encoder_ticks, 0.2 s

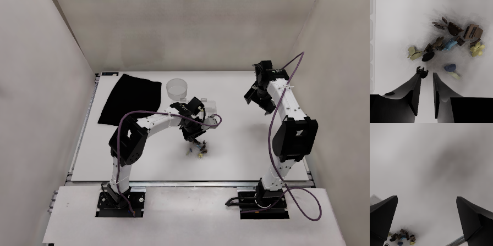R joints 2 106 100 -68 17 44, 388 -316 166, 29 -29 -91, -70 -71 1, 86. L joints -44 115 87 -44 12 30, 289 -3 52, 8 -36 -93, -97 -24 1, 18. Camera -183 23 954, 52 1 -85, 0 -100 -1
2076,3253,3189,1273,2246,2550,86,1550,3351,3034,1550,2185,2388,18

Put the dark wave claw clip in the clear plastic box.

2076,3253,3189,1273,2246,2550,86,1552,3342,3198,1408,2167,2465,12
